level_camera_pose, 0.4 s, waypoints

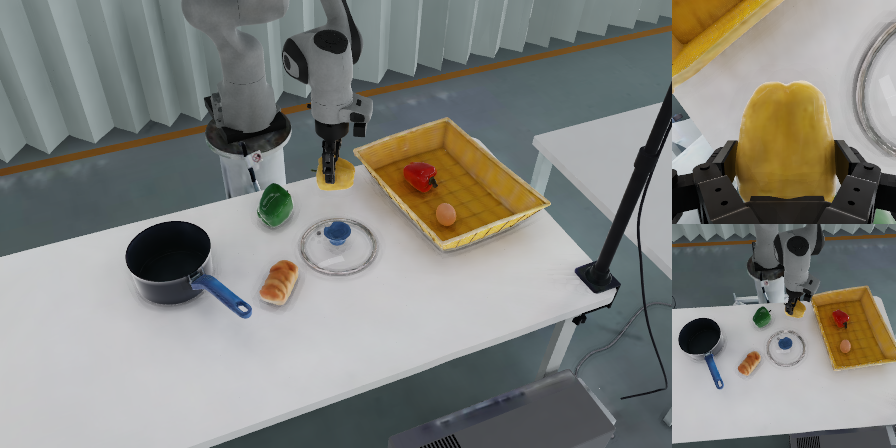R -11 957 1182, 0 100 1, -14 1 -99, 67. Camera 1050, 0 69 72, 100 0 0
R497739546500600501486501401067

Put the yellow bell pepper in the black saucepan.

R469726525504600507478507403027
